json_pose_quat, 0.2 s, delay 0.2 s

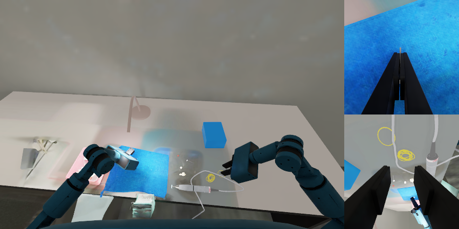R 415 -231 105, 19 43 -88, -92 39 -1, 29. L 514 200 19, 41 -28 -87, -57 -82 0, 1. Base. Camera 61 -1 770, 73 0 -69, 0 -100 -1
{"right": {"position": [0.415, -0.231, 0.105], "rotation": [0.206, -0.537, 0.808, 0.129], "gripper": 0.029}, "left": {"position": [0.514, 0.200, 0.019], "rotation": [0.077, 0.923, -0.289, 0.244], "gripper": 0.001}, "base": [0.000, 0.000, 0.000]}

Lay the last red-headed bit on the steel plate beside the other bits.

{"right": {"position": [0.414, -0.230, 0.105]}, "left": {"position": [0.510, 0.202, 0.024], "rotation": [0.075, 0.924, -0.289, 0.239], "gripper": 0.000}}
